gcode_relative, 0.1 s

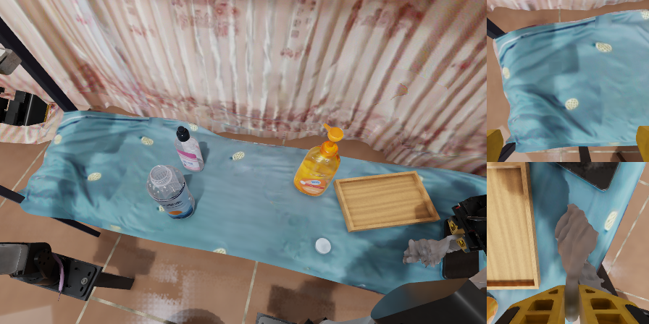R 264 -550 204, 4 -12 -99, -93 -37 1, 8. L 279 361 302, 47 1 -88, 0 -100 -1, 94. Camera 53 -167 702, 47 12 -87, 24 -97 0

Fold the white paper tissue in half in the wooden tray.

T1 G91 G1 X0.0 Y0.0 Z0.0 A0.0 B0.0 C0.0 S0.0
